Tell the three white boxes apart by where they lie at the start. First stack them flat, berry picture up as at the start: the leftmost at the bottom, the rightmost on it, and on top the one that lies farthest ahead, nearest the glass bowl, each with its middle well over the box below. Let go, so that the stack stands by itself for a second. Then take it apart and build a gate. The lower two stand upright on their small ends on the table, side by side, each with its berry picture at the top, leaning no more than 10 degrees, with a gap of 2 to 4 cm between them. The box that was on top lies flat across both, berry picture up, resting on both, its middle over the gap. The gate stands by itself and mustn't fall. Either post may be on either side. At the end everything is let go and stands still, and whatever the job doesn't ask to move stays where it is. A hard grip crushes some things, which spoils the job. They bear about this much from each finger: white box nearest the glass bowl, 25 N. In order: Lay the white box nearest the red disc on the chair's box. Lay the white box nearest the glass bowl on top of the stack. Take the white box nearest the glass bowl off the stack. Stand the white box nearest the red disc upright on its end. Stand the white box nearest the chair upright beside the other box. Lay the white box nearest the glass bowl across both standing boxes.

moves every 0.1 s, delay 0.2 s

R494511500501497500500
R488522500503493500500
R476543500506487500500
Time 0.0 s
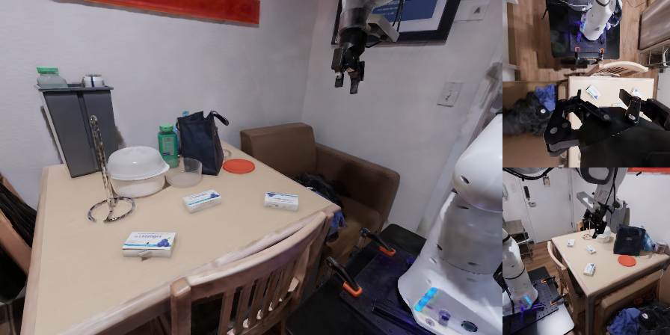C524 R573519436498594467424477439088e616452347

R468560500508483500500
R464572499509479500500
R463578498510477500500
R463579498511476501500
R463579498511476501500
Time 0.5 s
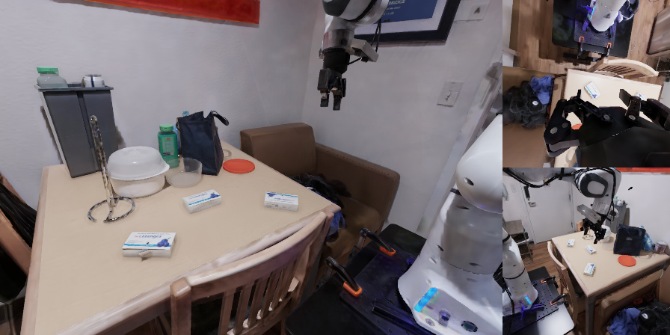C524 R561539436502597475437481424088e614452348

R463577499511476502500
R463577500510477503500
R463577501510477503500
R464577501510477503500
R467575502509479503500
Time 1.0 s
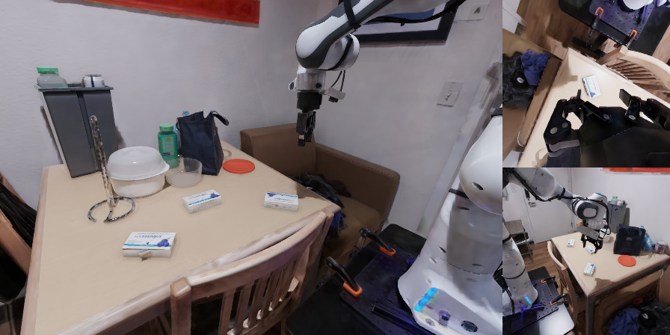C524 R545568434504599488462491408088e606453353

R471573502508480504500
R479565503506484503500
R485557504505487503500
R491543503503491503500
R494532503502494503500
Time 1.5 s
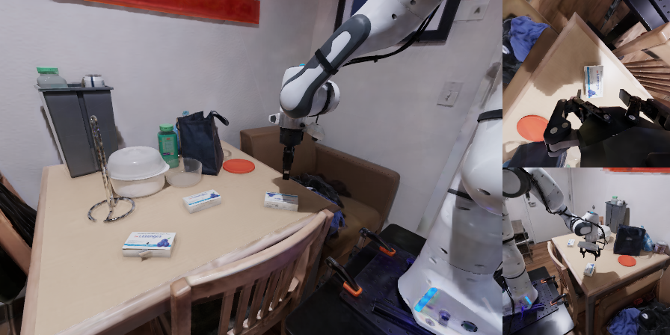C524 R536595434503600498484499401088e594457362

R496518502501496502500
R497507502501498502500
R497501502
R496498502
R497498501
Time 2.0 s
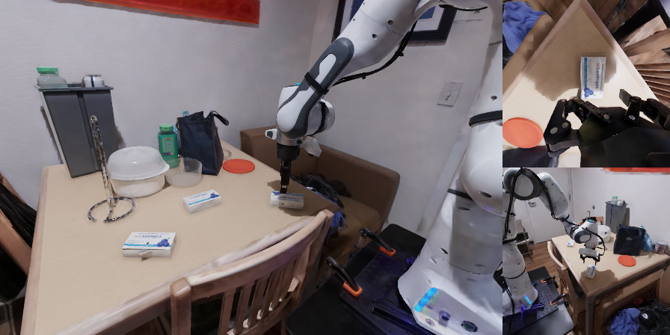C524 R535604434502600500488500401088e589460367

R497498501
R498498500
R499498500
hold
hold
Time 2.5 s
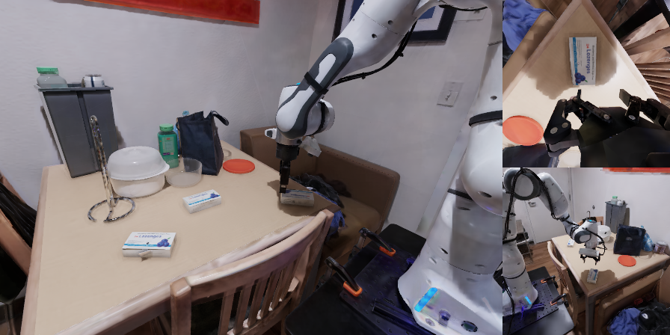C524 R534603435501600500489500401088e589460367

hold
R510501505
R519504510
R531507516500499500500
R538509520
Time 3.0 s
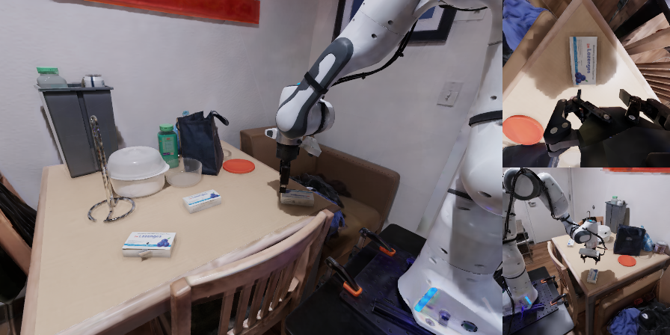C524 R535603436500600500489500401088e589460367

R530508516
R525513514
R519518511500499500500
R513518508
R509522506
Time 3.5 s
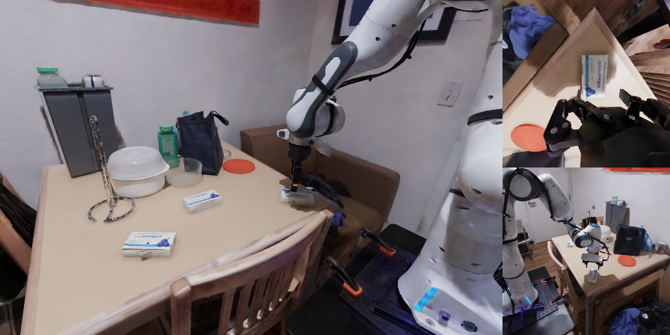C524 R545605441500600500490500401088e591460369

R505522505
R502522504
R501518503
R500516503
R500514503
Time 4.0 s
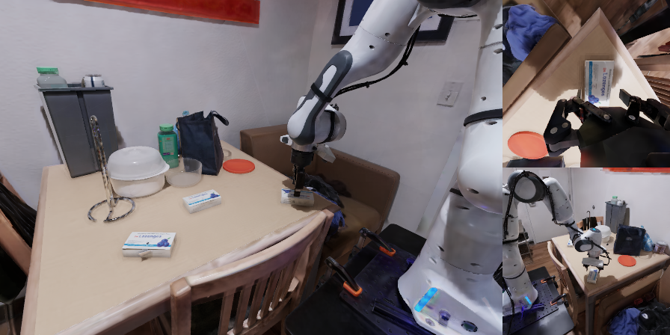C524 R549612442499600500491500400088e589462373

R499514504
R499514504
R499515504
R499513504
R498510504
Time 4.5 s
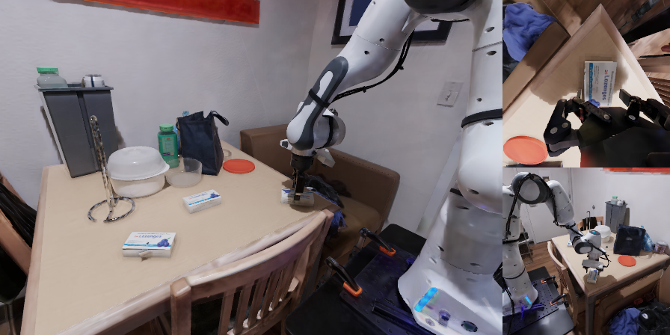C524 R549615442499600500491500400088e587463375

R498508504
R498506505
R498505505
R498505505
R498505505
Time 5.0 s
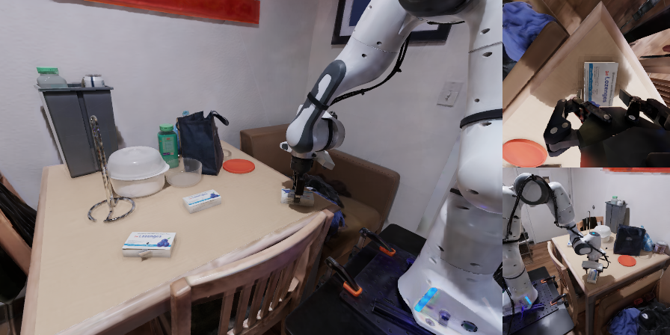C524 R549617442500600500491500400088e586464376

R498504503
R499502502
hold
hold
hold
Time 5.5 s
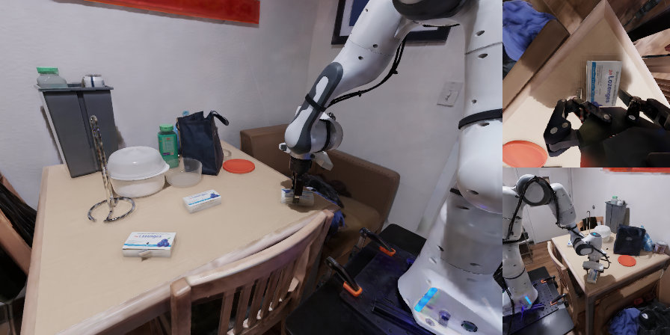C524 R548618443500600500491500400088e585465377

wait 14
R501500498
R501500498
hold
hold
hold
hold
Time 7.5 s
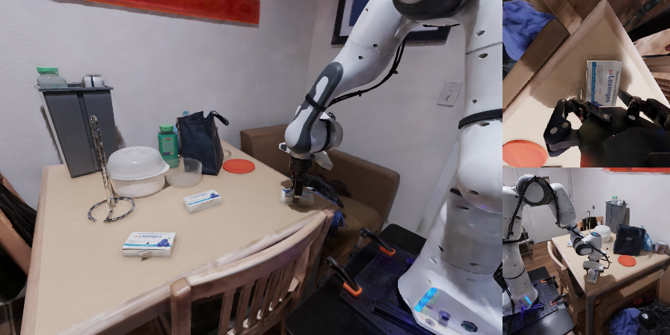C524 R549618443500600500491500400088e585465377

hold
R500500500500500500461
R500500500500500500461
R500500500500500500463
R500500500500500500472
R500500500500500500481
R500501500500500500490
